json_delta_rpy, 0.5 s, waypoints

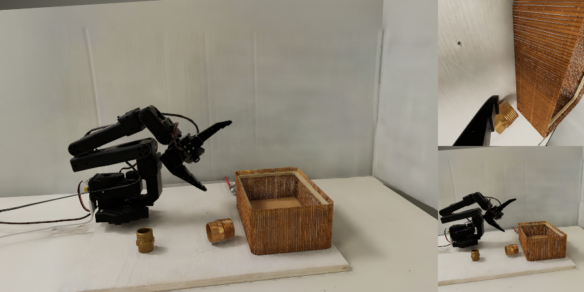R 138 -14 72, 58 -5 -82, 82 -1 58, 114. Camera 150 -634 272, 1 98 -22, 100 -3 -6

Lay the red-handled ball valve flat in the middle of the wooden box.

{"arm": {"position": {"x": 24.1, "y": 39.3, "z": 2.6}, "rotation": {"roll": 3.3, "pitch": 7.0, "yaw": 8.5}, "grip": 0.62}}
